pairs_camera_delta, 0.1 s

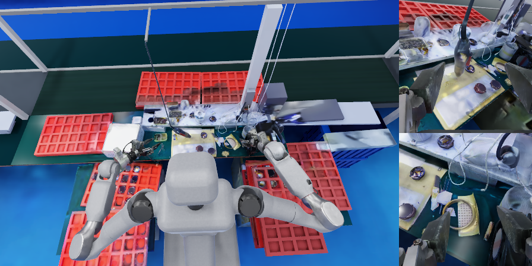R 283 27 1332, -33 -21 92, 85 -50 19, 55. L -259 50 1233, 69 -47 56, 72 38 -58, 66. Camera 1544, -2 -46 -89

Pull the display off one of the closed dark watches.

R: position x=-29 y=+11 z=+19 rotation rx=-5.2 ry=+3.0 rz=-3.7 grip=-1 | L: position x=+16 y=+6 z=+0 rotation rx=-2.2 ry=+4.9 rz=+2.5 grip=-1
